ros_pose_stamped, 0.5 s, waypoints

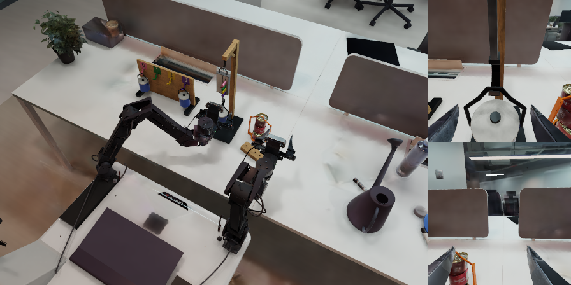R 392 -290 231, 97 8 22, 9 -100 -1, 83. L 448 -4 155, 99 8 -9, 8 -100 0, 80. Camera -399 -448 1189, 53 30 -80, 49 -87 0
right_pose: {position: {x: 0.3923, y: -0.2899, z: 0.2312}, orientation: {x: -0.623, y: -0.024, z: -0.781, w: 0.036}}
right_gripper: {position: 0.0835}
left_pose: {position: {x: 0.4485, y: -0.0044, z: 0.1548}, orientation: {x: -0.738, y: -0.030, z: -0.674, w: 0.029}}
left_gripper: {position: 0.0797}

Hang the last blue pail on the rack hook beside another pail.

right_pose: {position: {x: 0.3923, y: -0.2899, z: 0.2311}, orientation: {x: -0.623, y: -0.024, z: -0.781, w: 0.036}}
right_gripper: {position: 0.0845}
left_pose: {position: {x: 0.4490, y: -0.0056, z: 0.1540}, orientation: {x: -0.735, y: -0.023, z: -0.677, w: 0.026}}
left_gripper: {position: 0.0378}
